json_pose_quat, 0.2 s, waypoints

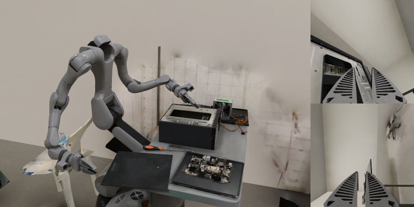R 214 -532 37, 96 -27 0, 0 0 -100, 20. L 612 164 225, 72 -67 -17, -34 -55 77, 47. Camera 955 -1606 884, -32 88 -34, 94 34 0
{"right": {"position": [0.214, -0.532, 0.037], "rotation": [0.428, -0.425, 0.564, -0.563], "gripper": 0.020}, "left": {"position": [0.612, 0.164, 0.225], "rotation": [0.473, 0.762, 0.052, 0.439], "gripper": 0.047}}

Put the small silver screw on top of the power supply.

{"right": {"rotation": [0.428, -0.426, 0.564, -0.564], "gripper": 0.021}, "left": {"position": [0.631, 0.072, 0.227], "rotation": [0.483, 0.771, -0.001, 0.416], "gripper": 0.048}}
